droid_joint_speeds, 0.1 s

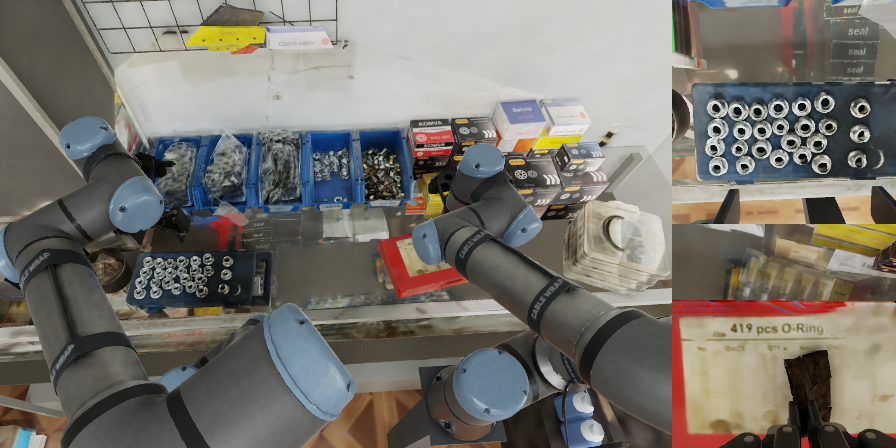R joints -71 -76 -137 -57 90 7, 353 -293 94, 0 0 -100, 20 -98 0, 9. L joints -53 -66 -124 -80 90 39, 330 361 218, 0 0 -100, -3 -100 0, 87. Camera -133 5 964, 54 -3 -84, -6 -100 -1

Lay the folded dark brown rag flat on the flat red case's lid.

[0.12, -0.06, -0.08, 0.14, 0.00, 0.12, 1.00, 0.00, 0.00, 0.00, 0.00, 0.00, 0.00, 0.00]
